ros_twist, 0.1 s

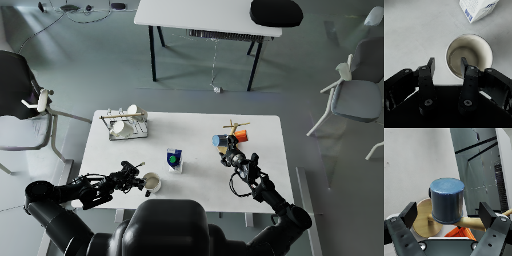R 502 -203 194, 71 33 -62, 70 -18 69, 88. L 330 204 119, 42 -28 -87, -55 -83 0, 46. Camera 19 -46 1272, 47 1 -88, 6 -100 2

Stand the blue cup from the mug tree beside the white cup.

right_twist: {linear: {x: 0.057, y: 0.021, z: -0.048}, angular: {x: 0.00, y: 0.00, z: 0.00}}
right_gripper: {position: 0.089}
left_twist: {linear: {x: 0.000, y: 0.000, z: 0.000}, angular: {x: 0.00, y: 0.00, z: 0.00}}
left_gripper: {position: 0.046}
